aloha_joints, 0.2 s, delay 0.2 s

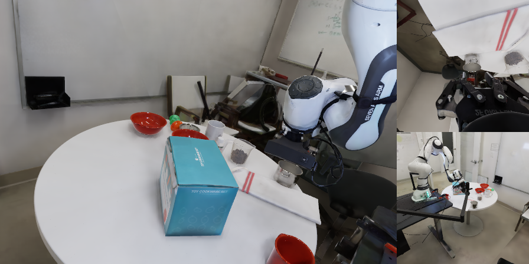R joints 31 49 -53 -134 -56 177 127, 452 -277 157, 4 -63 -78, 98 16 -8, 61. Camera 247 504 504, 57 -70 -42, -69 -69 22
[0.534, 0.847, -0.927, -2.344, -0.976, 3.090, 2.224, 0.69]

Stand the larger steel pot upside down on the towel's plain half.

[0.593, 1.158, -0.955, -2.231, -0.915, 3.208, 2.422, 0.70]
